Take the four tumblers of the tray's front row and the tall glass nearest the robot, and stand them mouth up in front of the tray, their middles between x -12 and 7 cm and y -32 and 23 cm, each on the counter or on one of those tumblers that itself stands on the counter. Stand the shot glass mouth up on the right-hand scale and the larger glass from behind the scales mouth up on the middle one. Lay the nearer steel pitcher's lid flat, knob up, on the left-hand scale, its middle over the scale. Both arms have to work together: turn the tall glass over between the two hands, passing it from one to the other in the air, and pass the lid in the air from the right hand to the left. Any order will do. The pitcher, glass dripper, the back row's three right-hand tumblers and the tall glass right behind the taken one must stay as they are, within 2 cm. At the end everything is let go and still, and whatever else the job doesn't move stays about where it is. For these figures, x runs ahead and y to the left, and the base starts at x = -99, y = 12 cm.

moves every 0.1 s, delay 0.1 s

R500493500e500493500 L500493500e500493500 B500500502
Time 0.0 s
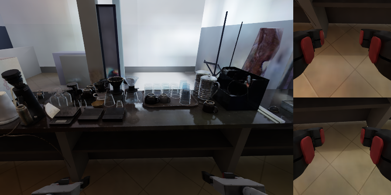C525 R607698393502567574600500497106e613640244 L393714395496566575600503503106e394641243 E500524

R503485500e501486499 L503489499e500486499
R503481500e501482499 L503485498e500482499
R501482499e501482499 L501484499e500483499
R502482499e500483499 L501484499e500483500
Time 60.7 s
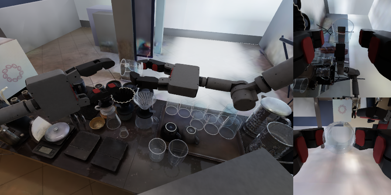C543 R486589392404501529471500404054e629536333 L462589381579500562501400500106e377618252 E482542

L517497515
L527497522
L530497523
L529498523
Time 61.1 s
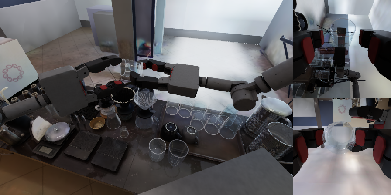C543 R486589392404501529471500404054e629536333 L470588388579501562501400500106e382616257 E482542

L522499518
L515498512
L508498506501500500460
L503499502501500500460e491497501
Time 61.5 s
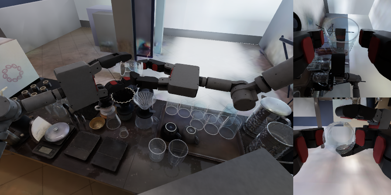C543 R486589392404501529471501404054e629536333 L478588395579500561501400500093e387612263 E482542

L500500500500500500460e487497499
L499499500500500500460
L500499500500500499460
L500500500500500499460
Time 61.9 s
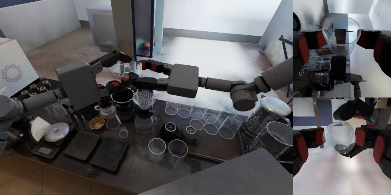C543 R485589390404501528472501404054e628536334 L479588395579500561501400499058e385611263 E482542

R501500500500500500540 L500499500500500500460
R501500500500500500540
R500500500500500500540
R499500500500500500519 Le491497500
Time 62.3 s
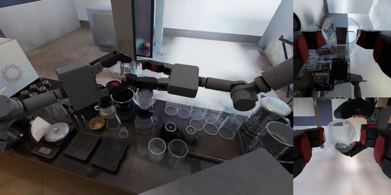C543 R485588391404500529471500404087e628536334 L479588395579500561501400499057e385611263 E482542

R500500499500500500532 L500500500500500500460e490497500
R501500499500500500506 L499500500499500500460
R513500496 L500500500500500500460
R526500493
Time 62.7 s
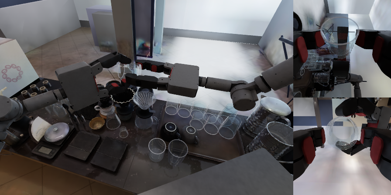C543 R486588391404500529471501404106e630536333 L479589395579501561502400499056e382611263 E482542

R536500490 L499500499
R540500488 L498500498
R533500492501498495500 L496500484
R526499496501497491500 L493500470
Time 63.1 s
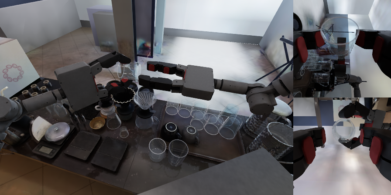C543 R501589387404502529471500404106e640533325 L478588394579500561501400498057e381612262 E482542

R533498495502494482500 L497502453506505505490
R543498495503491475500 L503505440511510509490e478511476
R547498495505489471500 L511503434516514511490
R548498495505488470500e470449479 L517502432520517513490
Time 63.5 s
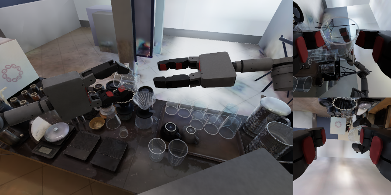C543 R517588385406529519483509402106e645520311 L478589372585501553510401486057e374617253 E482542

R548500491504488469500e458453489 L520500430522519515490
R548500491503488469500 L520500430522519515490
R548513493503488469500 L520504430522518515490
R547524491503488469500 L520508431522518515490
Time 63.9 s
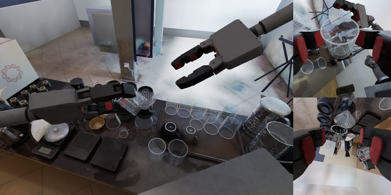C543 R537588383426567507506517402106e629503307 L486589343595507529521415452057e369615252 E482542

R548541491503489470500 L520525431522519515490e500498503
R548552492503489470500 L520540431521519515490e504504498
R548556493503489469500 L522550440521518515490
R548557494503489469500 L525557447522518515490
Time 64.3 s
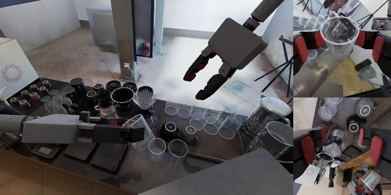C543 R558606379463593501529513405106e610497310 L495601314597523507520441422057e369613254 E482542

R540557495502490474500 L530558465522519515490
R534557496502492479500 L534557480522519515490
R520552497501495488500 L536556486522518515490
R508547499500498495500 L537557488522518514490
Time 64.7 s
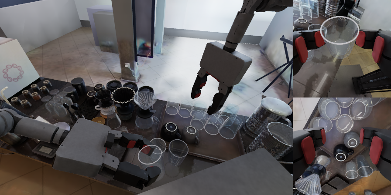C543 R574630377497600501544502410106e594497312 L508626301589545492505473404057e377612260 E482542

R503531499 L533557489520517513490
R500514501 L528555491517514512490
R500506500 L517540495510509507490
L508527497504504503490e516510495
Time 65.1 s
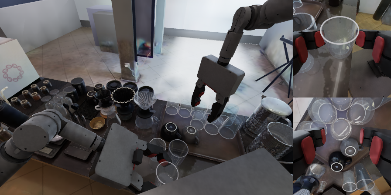C543 R576642376501600501545500411106e592500316 L521649296577562487485498401057e390609268 E482542

L503513499e511511493
L501504499
hold
hold
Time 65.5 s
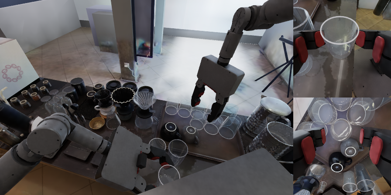C543 R576642377501600501545500411106e592500316 L522654296575564487483500401057e394611266 E482542

hold
hold
R499501500 L499505499
R499503501 L499510499500500499490
R499514502 L499518499499500498490
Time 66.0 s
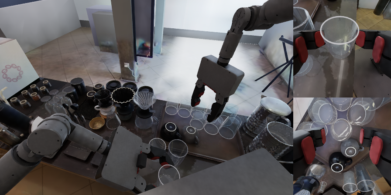C543 R576642377501600501545500411106e591500316 L522655296576564487483501402057e394612266 E482542

R499523502 L498524499499500498490
R499527501 L499520499
R500530500 L500514499e506509492
R500500500500500500500 L500500500
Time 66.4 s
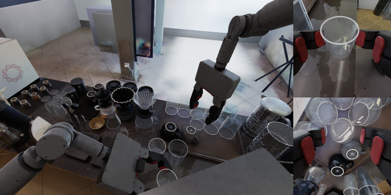C543 R575648378501600502545501411106e591502319 L521663296577562486483500402057e393616262 E482542

R500500500500500500500 L500500500
R499501507 L500503500
R499500502
hold
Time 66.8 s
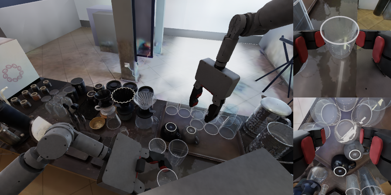C543 R575647380501600503545502411106e591502318 L522663296577562486482501402057e394617261 E482542

hold
R500500499500500500491 L500502499
R500499498500500500491 L500502499
R500499494499500500500 L500503498
R500498491498500500506 L500503498
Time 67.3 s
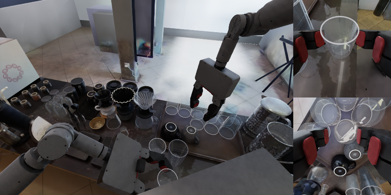C543 R575647380501600503545502411094e591502318 L522663296578562487482501402057e394617261 E482542

R500498492 L500502499
R500499494499500501500
R499503497 L500501500499500500540
R499506499500500500505 L500501500499500500540
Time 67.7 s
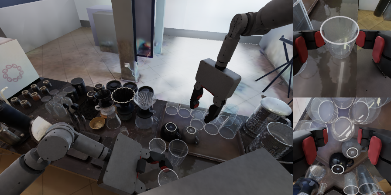C543 R575646377500600501545501411097e591501318 L523663296578561487483501402056e394617260 E482542

R500515499 L500500500500500500540
R500522499 L500500500500500500519
R500523500500500500507 L496496500500500500533e501501499
R501522500 L491490502500500500506
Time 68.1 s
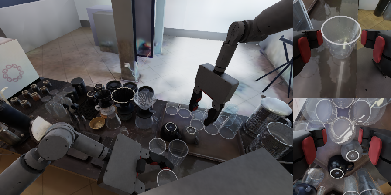C543 R575653377501600502545501411098e591503320 L522664296577562486483500402105e394617261 E482542

R503515501 L480479504
R505509502 L470468505
R504504502499500500460 L471459505
R503501501499500500460 L475455504499500499500
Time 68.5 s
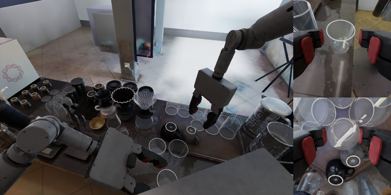C543 R577659377501600501546500411088e591506323 L512654297577562486483500401106e389614263 E482542

R501500500500500500460 L476446505493495495500
R500500500500500500460 L477439506488491492500
R500500500500500500460 L470436510483486489500
R500500500500500500460 L463435510478482486500
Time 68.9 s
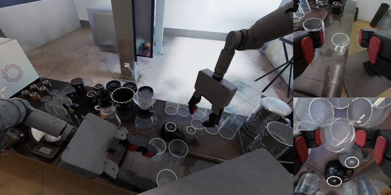C543 R577660377501600500546499411054e592507323 L502629300584553487492488401106e381609264 E482542

R500500500500500500460 L462436513477481484500
L462435516477481484500
R500494499 L467440531476481484500
R500488500 L471443546476480484500
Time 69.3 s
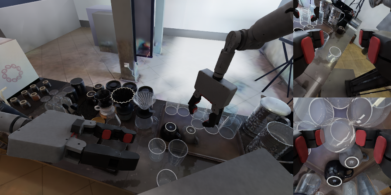C543 R577659377501600500546499411054e592506323 L486602307595530499513454412106e369611256 E482542

R500475501 L474463557476480484500
R500463500 L476481562477481484500
R500450500 L476493564477480484500
R500443500 L477498564477480484500
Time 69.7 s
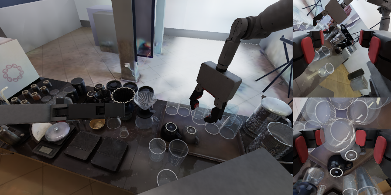C543 R577647377500600500545500411054e593502318 L475588331597510521521423440106e367614252 E482542

R500435501500502505490 L477500565476481484500
R500429500499504509490 L477500564476481484500
R494430499498507518490 L477500564477481485500e519511498
R488432500498509526490 L479500563478481486500e521508504
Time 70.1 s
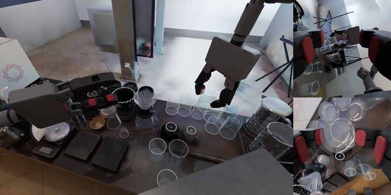C543 R576619377490600499541503409054e600496311 L465588359588501547513403478106e371619248 E482542

R469435504497511530490 L487500553485487490500
R452439507497512530490 L493500544491492494500
R442456509497511531490 L500500525496496497500
R438475509497511531490 L502499509
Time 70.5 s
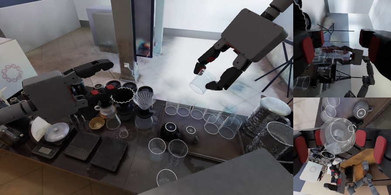C543 R561593379449586501522514403054e620499309 L461588380579500561501400499106e377619251 E482542

R436487510498512530490 L500500503
R437497509497512530490
R437498512497512530490
R437499510497512531490
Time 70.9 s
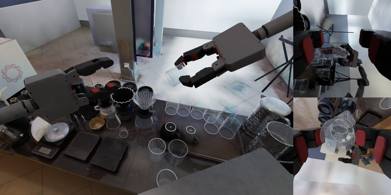C543 R533588383417555510499516401054e635507307 L460588382578500562501400499106e378619252 E482542

R438500512497512530490
R439502511496512530490e505549538
R440503512496511525490
R441504512495509521490
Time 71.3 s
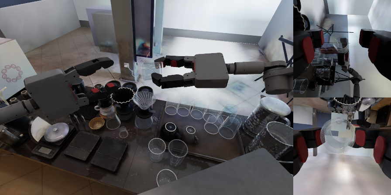C543 R505587387404515523478508403054e642525318 L460588382578500562501400499106e378619252 E482542

R451504508497505512490
R462501507498502505490
R478500502
R493500500
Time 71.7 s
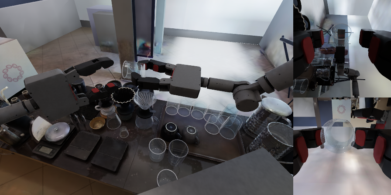C543 R486588390404501529471500404054e631536332 L460588382578500562501400499106e378619252 E482542

hold
hold
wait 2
L506501500
L512502501
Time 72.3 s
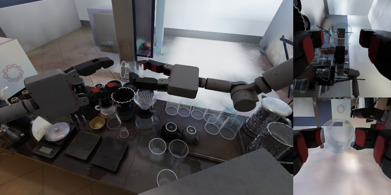C543 R485589390404501528472500404054e629536333 L461588382578500562501400499106e379619252 E482542

L523502508
L531503516
L531501519
L529500521
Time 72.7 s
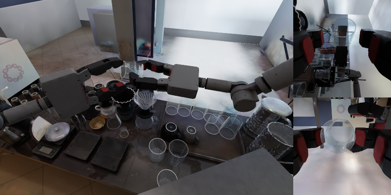C543 R485589390404501529471500404054e629536333 L471590386579500562501400500106e384619255 E482542

L518499515
L510498508e495493507
L504499503500500500460e489495503
L499500501499500500460
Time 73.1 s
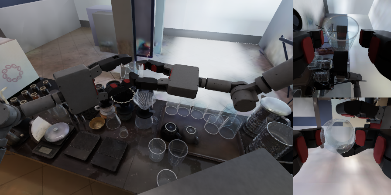C543 R485589389404501528472500404054e629536333 L479589391579500562501400499094e387616260 E482542

L500500500499500500460
R500500502500500499460 L500500501500500499460
R500500501500500500460 L500500501500500500460
R501500501500501500460 L500500500500500500460e494499500
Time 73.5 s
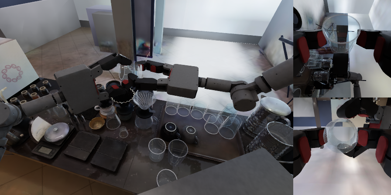C543 R484588389404501528472500404055e629536333 L480589391579500561501400500058e386615260 E482542

R501500501500500500540 L500501500500500500460e493499499
R501500500500500500540
R500500500500500500540
R499501500500500500519
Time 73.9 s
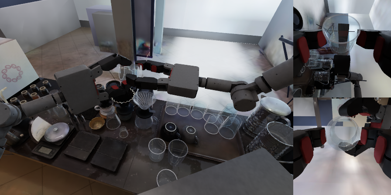C543 R485588390404501529471500404089e629536333 L479590391579501561501400500059e384615260 E482542

R501501499500500500529
R504500499500500500506
R519500494 Le492498499
R534500489 Le492498500
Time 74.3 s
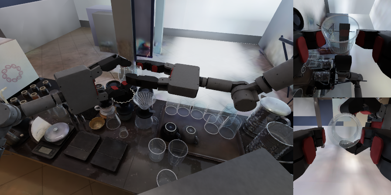C543 R487588390404500529471500404106e631536332 L479590391579501562501400500059e384615260 E482542

R537500489 L499500497
R536500490500500499500 L498500494
R534500491501497492500 L494500477501501501490
R534500493502495486500 L491501461502502502490
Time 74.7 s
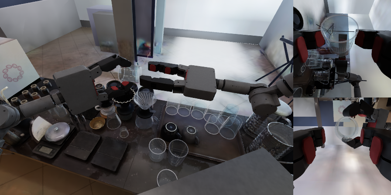C543 R502588385404503528472500404106e642533323 L479589388579500561501400499059e381615258 E482542

R545499492503492478500 L496502447509508506490
R555496490504489472500 L501503438516513511490
R562498490505488469500e487451466 L506502435520517514490
R563500489505488469500e471452479 L509501434522519515490
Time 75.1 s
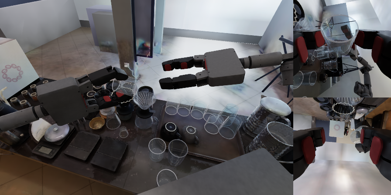C543 R523588382408534517485510402106e648518307 L477590365587501550513403481059e373619250 E482542

R561501488504488469500 L510501433523520516490
R561504487503488469500 L509503434523520516490
R561520487503488469500 L509518434522520516490
R560535487503488469500 L509532434522519516490
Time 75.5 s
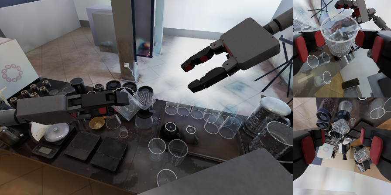C543 R549589378430571506509517402106e633502303 L480592337597510524522420444059e366614251 E482542

R561547488503488469500 L509545437523519516490e500502498
R561555488502489470500 L511555438523520516490e503505498
R561557490503489470500 L515558455522520516490
R560557490503489470500 L520558469522519517490
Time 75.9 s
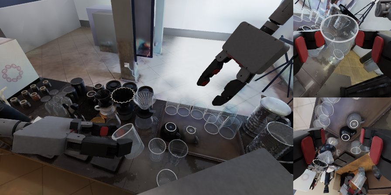C543 R575609372468595500532511406106e619496304 L485612311596529502517451415059e366613252 E482542

R547557492502491477500 L523558482523519517490
R534556495502493483500 L525557489523520516490
R518548497501497491500 L524557493521518515490
R506539500 L522556494520516514490
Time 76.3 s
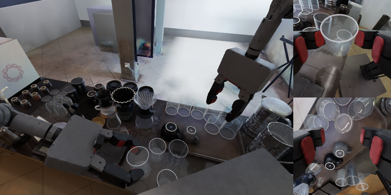C543 R593633369499600501545501411106e608494306 L494636304584553490498485401059e374610260 E482542

R501523500 L514545495513510509490
R500509500 L506534497506505504490e511508498
R500503500 L503517498502502501490e506505498
L500507499
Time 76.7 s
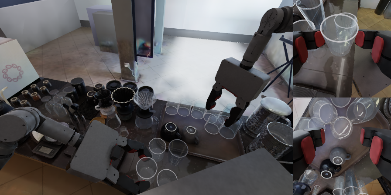C543 R595641369501600501545500411106e607496309 L500653303576564489485501401059e381611263 E482542

L500502499
L500502498
L500501499
hold
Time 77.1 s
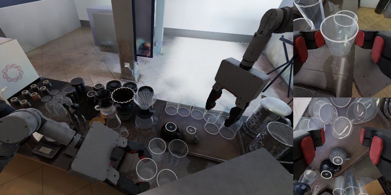C543 R595641369501600501545501411106e607496309 L500653303576564489485501401059e381611263 E482542

hold
hold
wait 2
R500502500 L499505499
R499504501 L497510499499500501490
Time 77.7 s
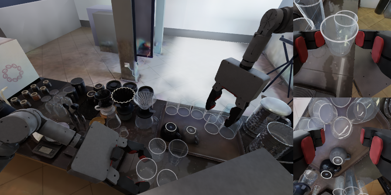C543 R595642369501600501545500411106e607496310 L500654303576564489485501401059e381611263 E482542

R499514501 L496518500
R499523501 L495524500498500500490
R499527501 L496520499
R500529500 L499514499
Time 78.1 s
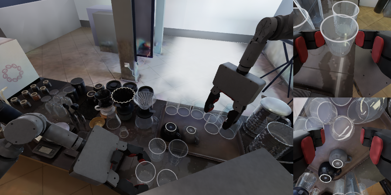C543 R594649370501600501545500411106e606498313 L498661302576564487484498401059e381613261 E482542

R502525500 L500509500
R503519501 L500505501
R503510502 L500502501500500500540
R504504503 L499501500500500500540
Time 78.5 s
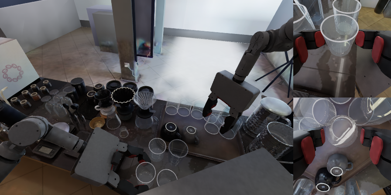C543 R595658370501600501545500411106e607502317 L499663303577563487484500401058e381614260 E482542

R502501502500500500460 L499501500500500500540
R501500500500500500460 L500501500500500501517
R500500500500500500460 L499500500500500501532
R500500500500500500460 L498499500500500500505
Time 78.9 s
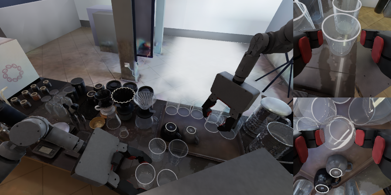C543 R595659370501600501545500411058e607503318 L498664303576563487484499401105e381614260 E482542

R500499499500500500460 L488487502
R500498499500500500460 L478475503
R500497500500500500460 L472466505
R500495500 L470461505
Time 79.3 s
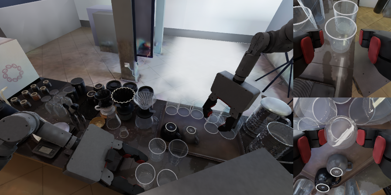C543 R595658370500600501545500411060e607502317 L492657303576563487484499401106e377611261 E482542

R500481500 L476453504497498499500
R500468501 L483445503495496497500
R500457500 L482439504488490492500
R500449501 L479436506482485487500e484498491
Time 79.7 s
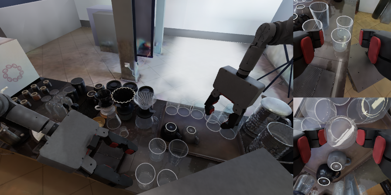C543 R596649369500600500545500411060e608499313 L483635305580559487489493401106e370603264 E482542

R500438500500501502490 L477436506479482485500e483505484
R500430499499502505490 L476435507477481485500
R497429500498505514490 L477437513477481484500
R494431500498508523490 L479438519477480484500
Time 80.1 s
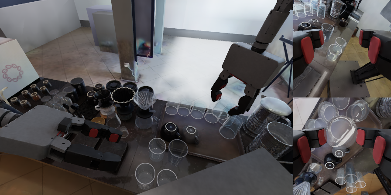C543 R595622370494600500543502410060e611494304 L473608309593537495511462408106e363604258 E482542

R478433503498510528490 L484453535477480484500
R461434505497511530490 L489467548477481484500
R446448508497511531490 L491484556477481484500
R439462511497511530490 L491496559477480484500e516524487
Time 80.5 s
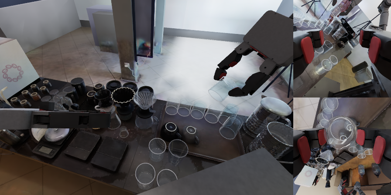C543 R584594372455589501525514404060e629499302 L466590325598516515522429433106e359608251 E482542

R437480512497511530490 L491501560476480484500e519525487
R437494512497511531490 L492502559477480484500
R436498513497512531490 L492500559477480484500
R438498514497512530490 L491501559477481484500
